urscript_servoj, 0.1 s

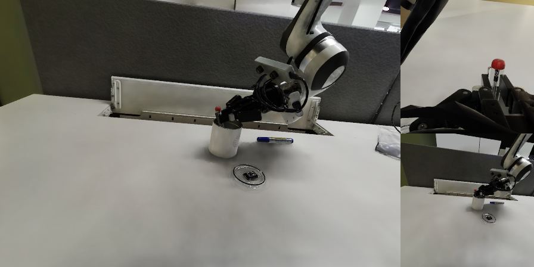R joints -7 63 -3 -79 59 90 33, 594 125 116, -25 89 -37, 96 27 0, 18. Camera 100 223 311, 89 -8 -45, -4 -99 11
servoj([-0.1233, 1.1025, -0.0560, -1.3863, 1.0332, 1.5771, 0.5796])
rq_move(202)

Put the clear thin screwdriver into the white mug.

servoj([-0.1195, 1.0997, -0.0570, -1.3943, 1.0342, 1.5854, 0.5801])
rq_move(243)
